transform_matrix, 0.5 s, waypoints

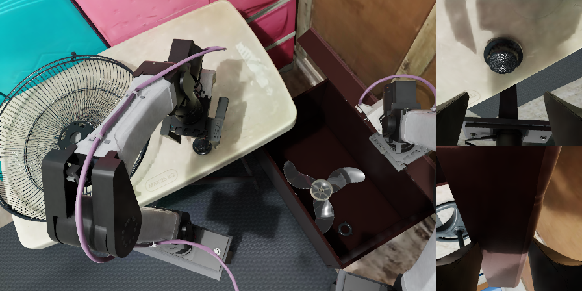R 346 -241 659, 26 -31 -92, 66 -63 40, 48. L 224 250 789, 12 1 -99, 9 -100 0, 87. Camera -1 2 1473, 30 26 -92, 30 -94 -17
right matrix: 0.702 0.665 0.256 0.346 0.711 -0.633 -0.307 -0.241 -0.042 0.398 -0.917 0.659; gripper: 0.048
left matrix: 0.989 0.090 0.116 0.224 0.089 -0.996 0.013 0.250 0.116 -0.002 -0.993 0.789; gripper: 0.087

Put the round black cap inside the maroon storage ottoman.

right matrix: 0.702 0.665 0.254 0.346 0.711 -0.633 -0.306 -0.241 -0.043 0.395 -0.917 0.659; gripper: 0.042
left matrix: 0.990 0.089 0.106 0.230 0.088 -0.996 0.008 0.254 0.107 0.001 -0.994 0.729
